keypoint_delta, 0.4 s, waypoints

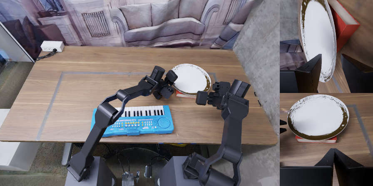R 370 644 427, 5 69 72, 100 2 -9, 0. L 214 753 574, 76 51 40, -44 86 -25, 28. Camera 822, 2 83 56, 100 -3 0

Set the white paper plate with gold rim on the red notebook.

R500500500496500501505500500 L491417496478530487499515498
